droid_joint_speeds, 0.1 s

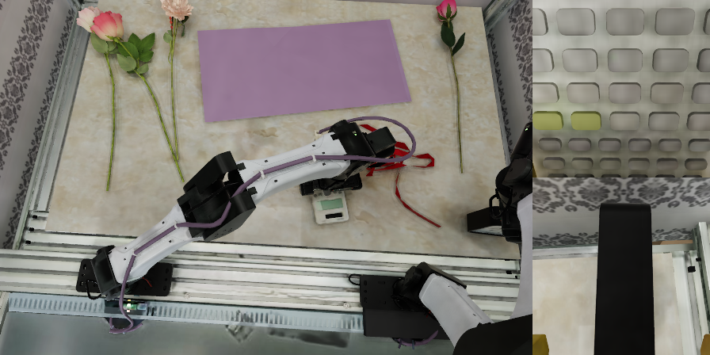R joints -25 66 50 -58 35 63, 163 -487 155, -5 -62 -78, -100 6 2, 74. L joints -61 147 130 -72 0 -72, 235 -131 12, 0 0 -100, 18 -98 0, 79. Camera 10 5 796, 29 1 -96, 6 -100 1

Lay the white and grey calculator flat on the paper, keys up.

[-0.01, 0.00, -0.02, 0.02, 0.00, -0.01, 0.20, 0.18, -0.39, -0.48, 0.08, 0.00, 0.19, 0.59]
